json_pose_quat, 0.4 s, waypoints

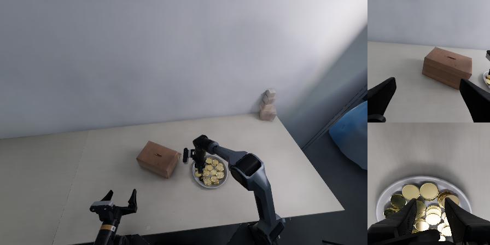R 344 -84 46, -3 -1 -100, 99 -15 -3, 44. L 175 278 194, 96 -12 -27, -9 -99 12, 100. Camera -64 16 915, 64 -3 -77, -8 -100 -3
{"right": {"position": [0.344, -0.084, 0.046], "rotation": [0.008, -0.759, -0.651, 0.015], "gripper": 0.044}, "left": {"position": [0.175, 0.278, 0.194], "rotation": [0.075, 0.796, 0.002, 0.601], "gripper": 0.100}}

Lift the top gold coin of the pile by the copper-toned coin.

{"right": {"position": [0.339, -0.078, 0.017], "rotation": [0.005, -0.754, -0.657, 0.016]}}
